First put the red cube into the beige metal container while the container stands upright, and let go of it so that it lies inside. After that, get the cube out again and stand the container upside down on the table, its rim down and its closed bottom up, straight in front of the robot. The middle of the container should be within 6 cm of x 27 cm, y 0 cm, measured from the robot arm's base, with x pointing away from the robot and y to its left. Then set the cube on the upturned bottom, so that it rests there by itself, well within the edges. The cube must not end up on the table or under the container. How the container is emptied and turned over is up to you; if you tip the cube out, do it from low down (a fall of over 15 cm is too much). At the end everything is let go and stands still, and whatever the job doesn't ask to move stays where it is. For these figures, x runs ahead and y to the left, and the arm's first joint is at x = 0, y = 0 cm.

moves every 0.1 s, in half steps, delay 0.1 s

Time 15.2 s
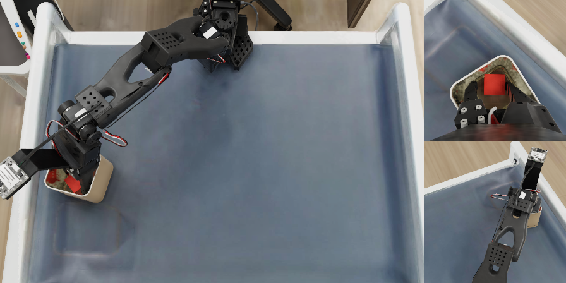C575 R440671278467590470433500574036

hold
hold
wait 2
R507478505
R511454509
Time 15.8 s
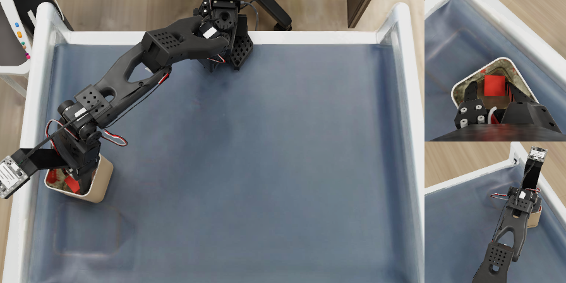C575 R440670277466589469433500574036

R518434514498496504500
R522430514499492506500
R525454507507480505500
R525482498511472505500
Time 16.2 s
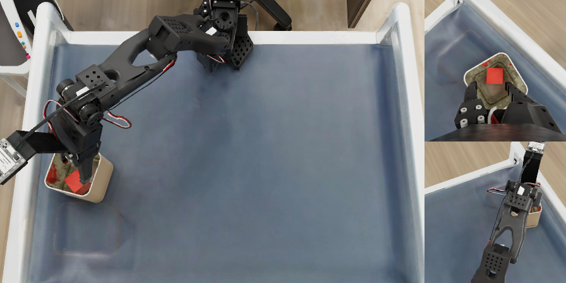C575 R443659280466589469431499573036

R524496495511470505500
R523500497512470503500
R514500497508482501500
R512500497506484502500
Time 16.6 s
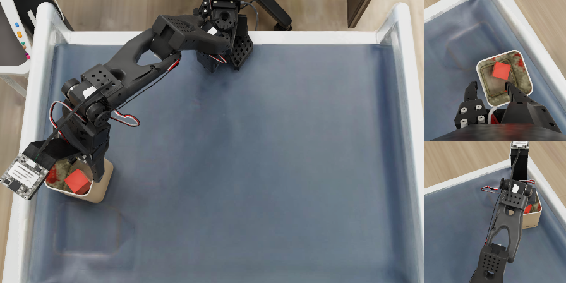C575 R447657279469590470417491556036

R514500497507478503500
R517500496508480501500
R517498496507480503500
R517500496507478503500
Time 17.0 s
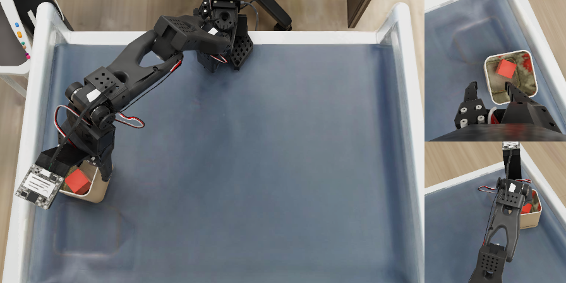C575 R450658279472591471411487544036

R515498496507478503500
R510498498504488502500
R504500500
hold
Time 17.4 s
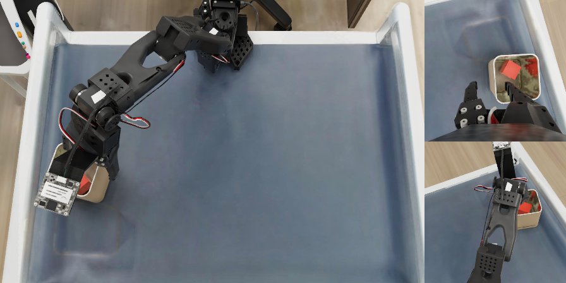C575 R452657278474592471407484534036

hold
R501496498
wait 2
R501514494503498499500
R500528489503496497500
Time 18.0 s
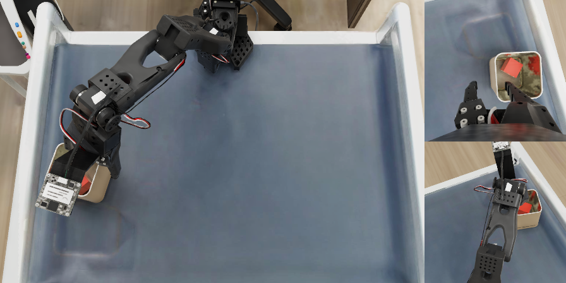C575 R453658279475593472407485533036

R501532487504496495500
R501522494504498495500
R500518496
R500520496503498497500
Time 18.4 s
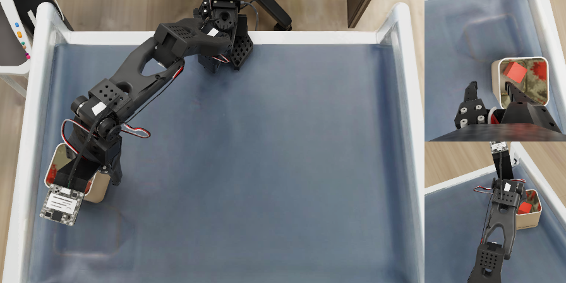C575 R452661277476593472406485531036

R502522496504498495500
R502522496
R502520496503498497500
R502520496
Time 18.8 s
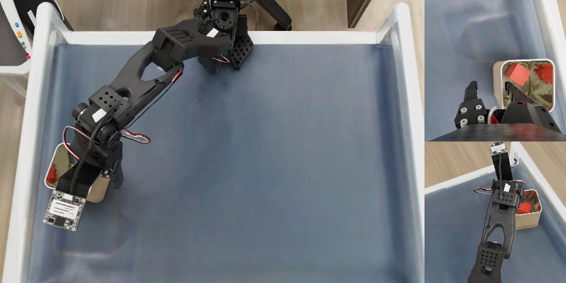C575 R453664276477594473406486530036

R502518496
R503512499503500497463
R500506500503500499463
R499506502503500499475
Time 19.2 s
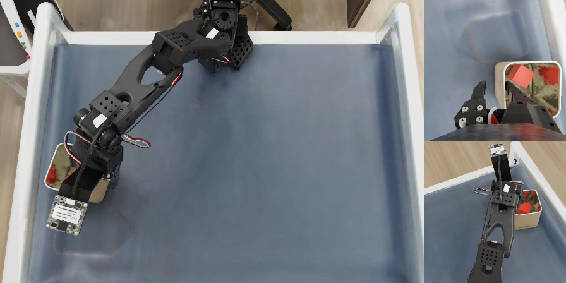C575 R453666275478594474405486529015

R500506500501500498495
R499506502
R499504502
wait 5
R499474506495508502498
R499444513488516503498
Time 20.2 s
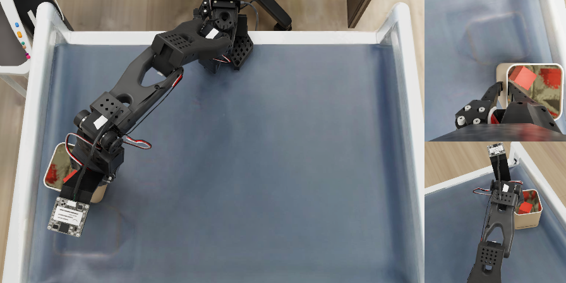C575 R453667275478594474405486529003

R500436515480526507498
R496434514469532511498
R498450510467532510498
R501462509471530507498
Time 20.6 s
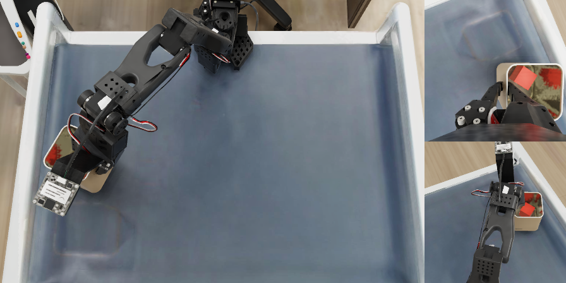C575 R454660278474592470412490547003

R501468509472530505498
R499468508469530506498
R501472509467530505498
R501472507468528504498
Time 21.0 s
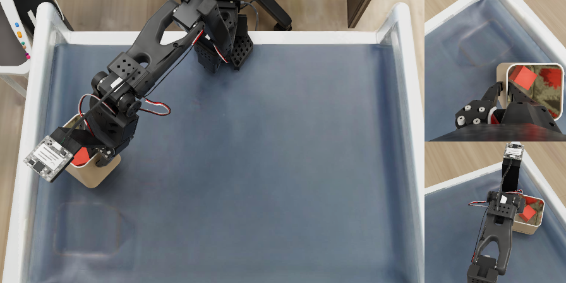C575 R455657280466586462424500565003

R501474509468528504498
R499476508466528503498
R501476509466528503498
R501476509464526502498
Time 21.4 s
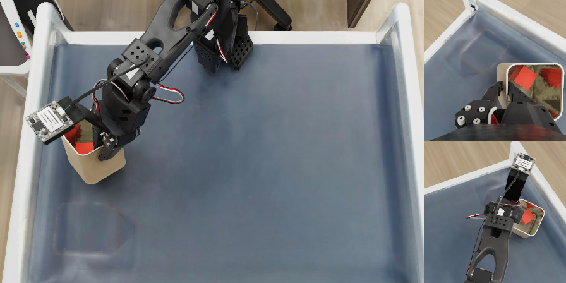C575 R456656282459579454439514578003

R499476508464526502498
R499478508465524500498
R501478507462524501498
R501478507462522501498
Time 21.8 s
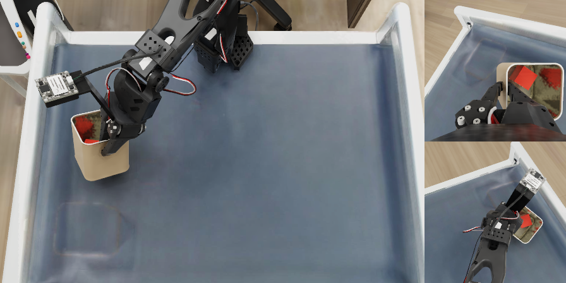C575 R456656283452570447455533583003

R501480509463522499498
R499480508461522499498
R501482507461520499498
R501486507462518497498
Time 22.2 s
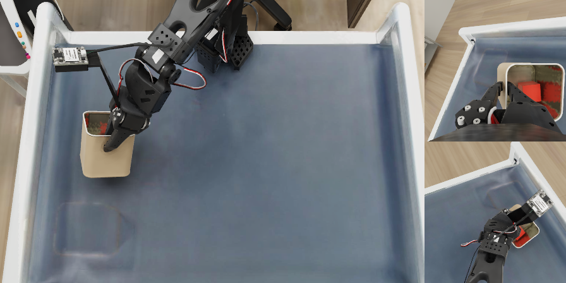C575 R457655285446559440470553579003

R501488509462518497498
R503488508462516497498
R506492507461514494498
R503494508461514494498
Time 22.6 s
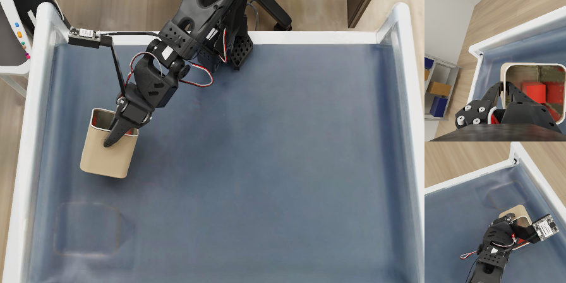C575 R457653287439545435483573566002

R503498508464512493498
R506500507464510493498
R506502507462510492498
R506500507462508492498
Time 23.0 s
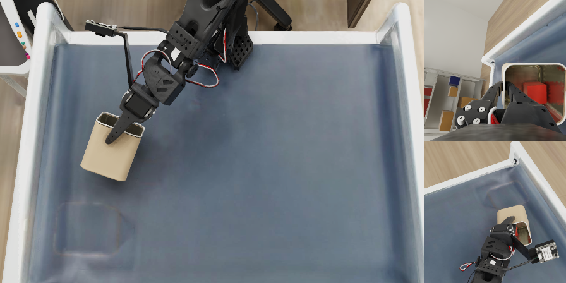C575 R457654288434530431492589546002

R506504507463506491498
R507506505463506491498
R505510504475504493498
R506512502486500496498
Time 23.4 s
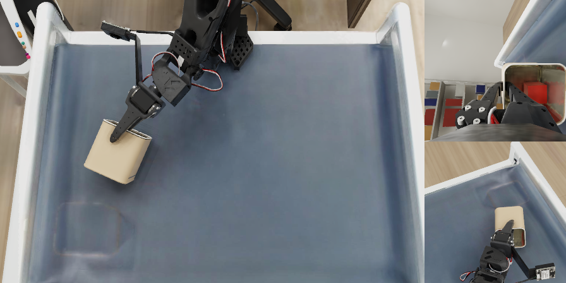C575 R458655290432518429500597524002

R504514502491500496498
R504514502491500496498
R506518501493500495498
R506520501496500494498
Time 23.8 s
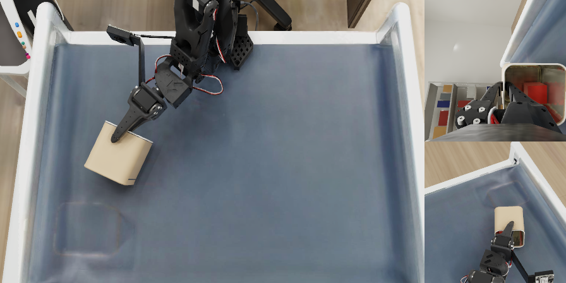C575 R458656290431509428500599513002

R504514500496498494498
R504512500500498496524
R504510500502498496524
R503502499501498498519
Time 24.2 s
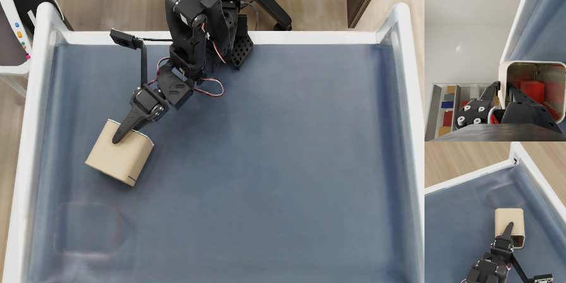C575 R458658291431509428502599510006

R501496498500500500505
R501494498
R501496498
hold
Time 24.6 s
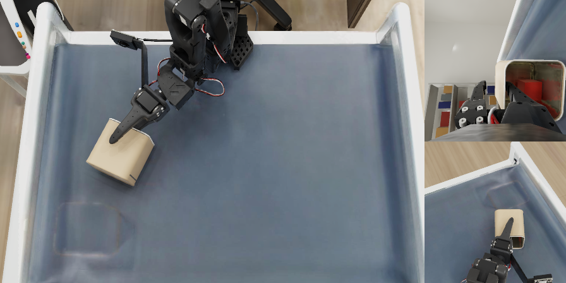C575 R459660291432511428504599512025

hold
hold
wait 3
R504506506504502495500
R505514513511502490500
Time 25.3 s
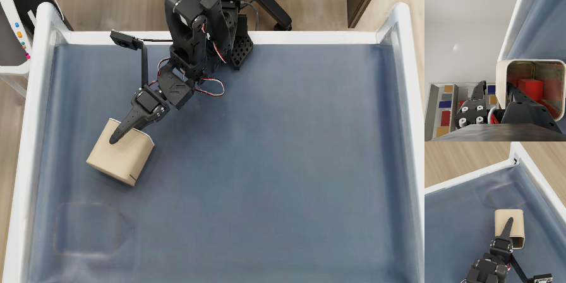C575 R459660291432511427504599512025

R510514526520504483505
R515506535527506479505
R515500537526506481507
R515498541528508481500
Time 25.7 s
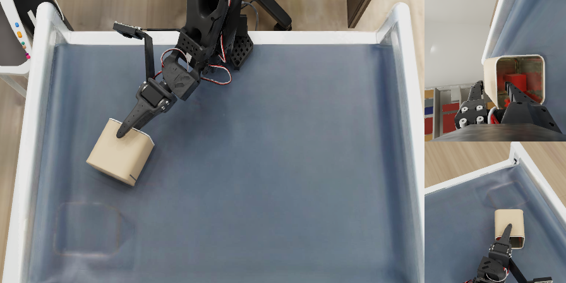C575 R462662295434531431517595526029

R513484536533502488510
R511472531539496495508
R506458522541490500512
R501452513539486506508
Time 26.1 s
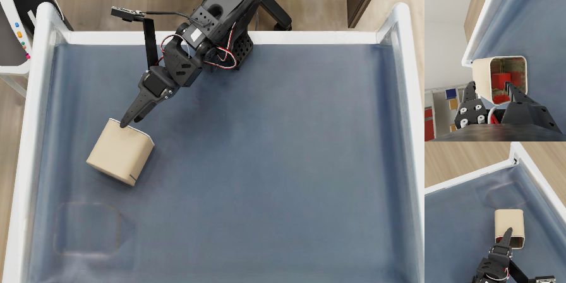C575 R464661300438551440525585547040

R496462505533484505511
R495478502533484503507
R494488499534482502509
R492494499534482502506
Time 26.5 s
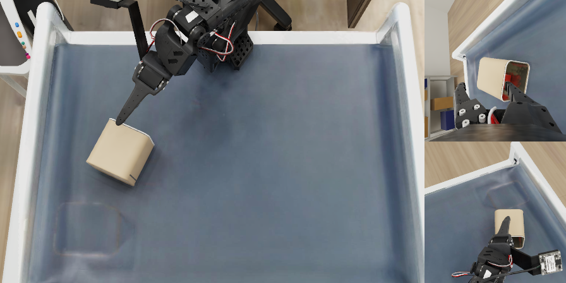C575 R464653300442561446514572568052

R490498498532480501508
R488500497532480503506
R488502497532478503507
R488506497532476503505
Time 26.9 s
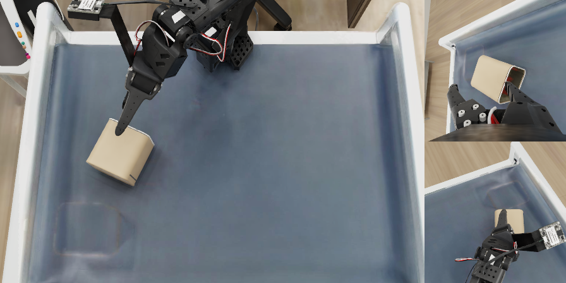C575 R463652299448571453500556583060

R486508496530476502507
R486508496528476501505
R486508496528474501506
R489508495529474499500
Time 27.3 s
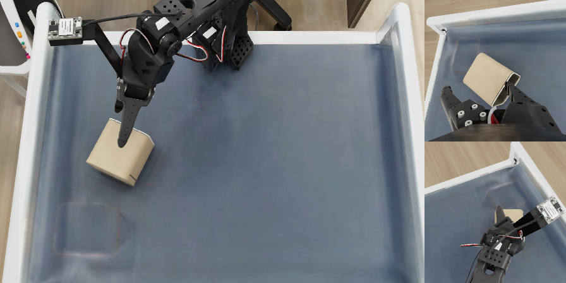C575 R460653298454578459482537591067

R489510495527474498506
R486508496527472498505
R490506498516484498500
R493504501
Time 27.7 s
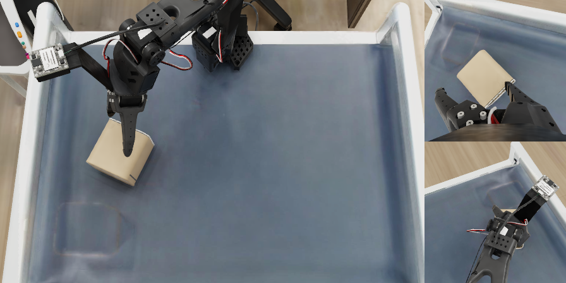C575 R459654296460585465465521591073

R497504503
R497504503
R498504504
R498504504
hold
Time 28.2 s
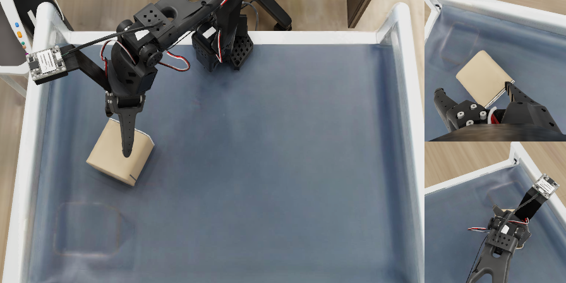C575 R458654297460585466465520591074

hold
hold
hold
R496502498507492499500
R493502495513484499500
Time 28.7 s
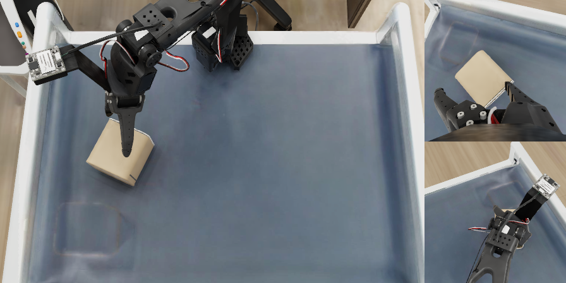C575 R458655297461586466463519591074

R492504494518476499506
R490504493520472500506
R490506493520470498508
R490506493521470496505
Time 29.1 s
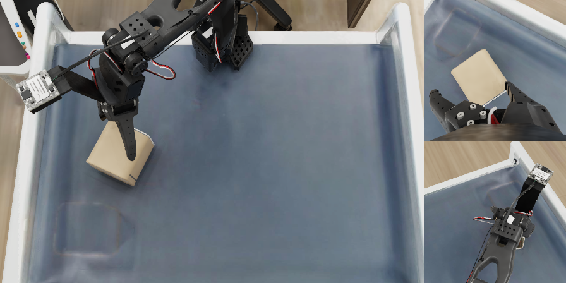C575 R456656296466589471450509586078

R490504493519470495507
R488504493519470497505
R489504491517468496506
R491504492518468494500
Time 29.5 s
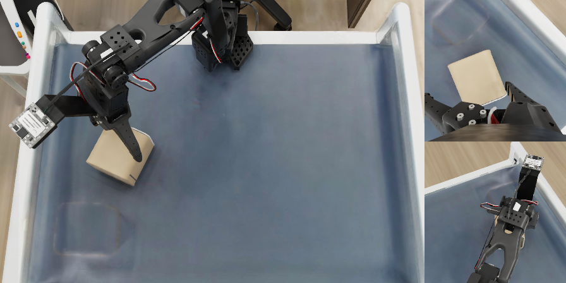C575 R454657294474594479429497571087

R491508492518468494506
R489510491517468492505
R495526487516476489500
R498538484511484490500
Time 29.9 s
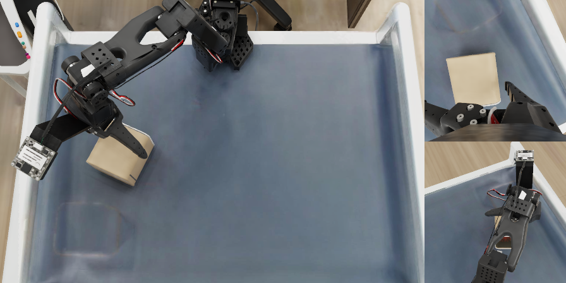C575 R452659292483598486415493552093

R504536486511488490500
R505522489507492494500
R506518492504494495500
R507516494504496495500
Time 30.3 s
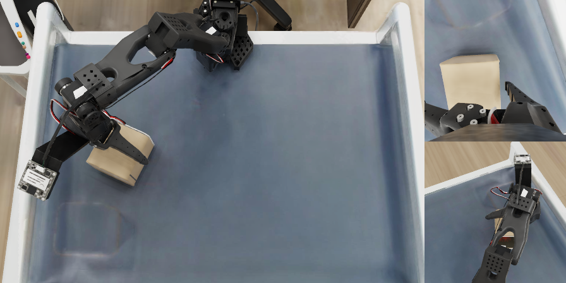C575 R452666291490599492412495547093

R507518494504496495500
R505514493503496497500
R508514492504496495500
R508514492503496497500
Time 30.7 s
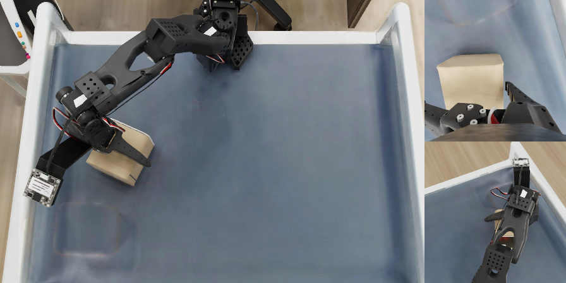C575 R452669291493600495411497545093

R507514494503496497500
R504508495
R503504497501498498460
R503500497501498498460
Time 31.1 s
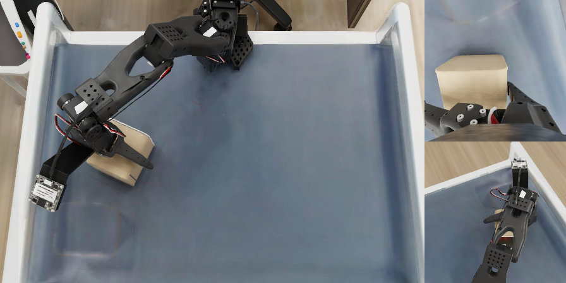C575 R453671290496600497410498545093

R504500495500498500460
R502500496500498500460
R501500498500500500460
R501500498500500500460
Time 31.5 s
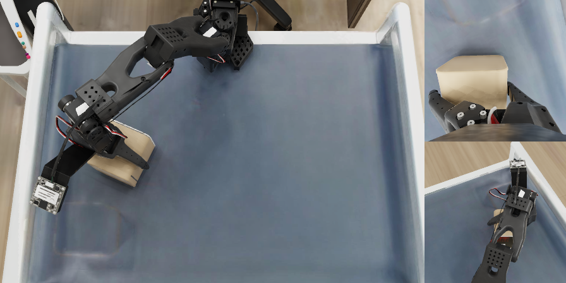C575 R453671290496600496410498544079

hold
hold
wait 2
R501484503493502506490
R503466503486506513490
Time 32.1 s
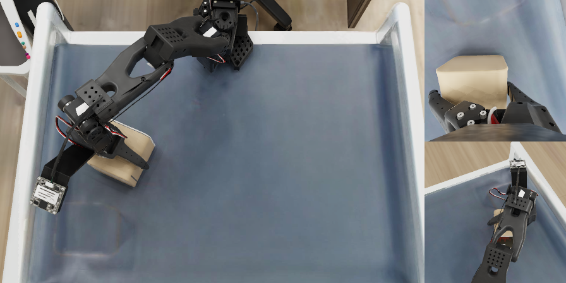C575 R453671290495600496410497544079

R506454507479510519490
R501442503470512529490
R502452505468514528490
R502464505468516528490
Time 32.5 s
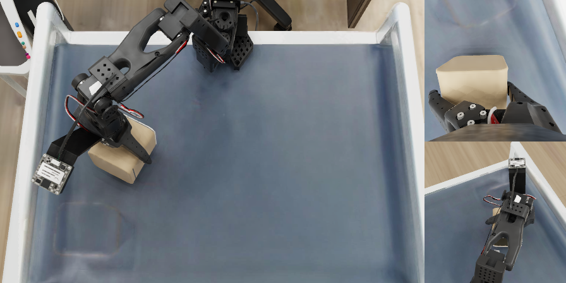C575 R455665291483597485413493549079

R502474505469516526490
R501478503467516525490
R499482502467514525490
R497484501467512525490
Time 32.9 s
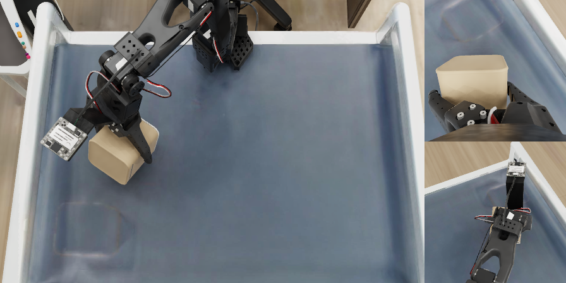C575 R456662292466589469420490560079

R498484499467510527490
R498484499465508526490
R496484498465508526490
R496484498467506527490
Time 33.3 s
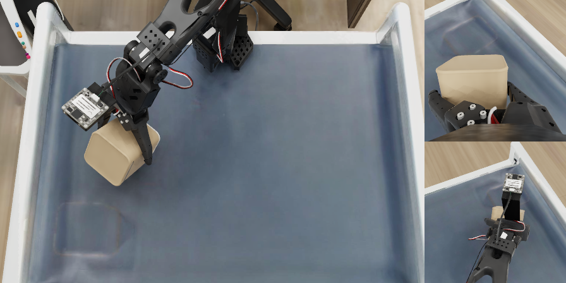C575 R455661291450573454426491567079

R496486498467506527490
R496486498465506526490
R499488497465504526490
R502486496465502526490
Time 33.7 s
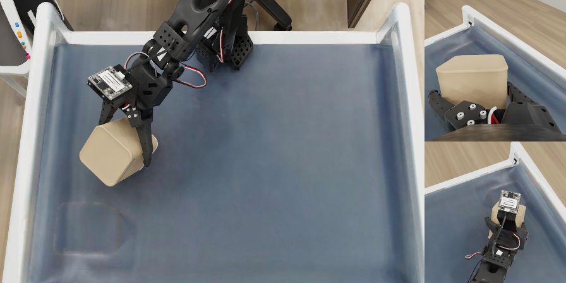C575 R455660291437551442430494571079

R505488493467500525490
R508496492468498523490
R518498484469492522490
R527500479471486518490
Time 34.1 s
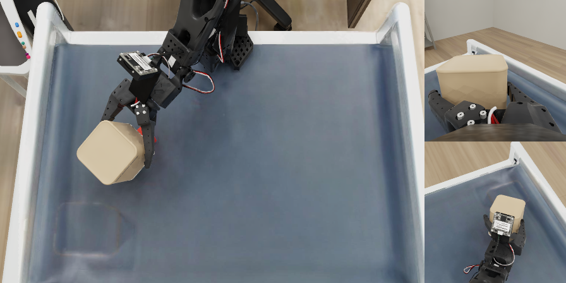C575 R455658289430523432430498571079

R545500467483476510490
R558500457491470505490
R545496465494476504490
R543496466492476503490
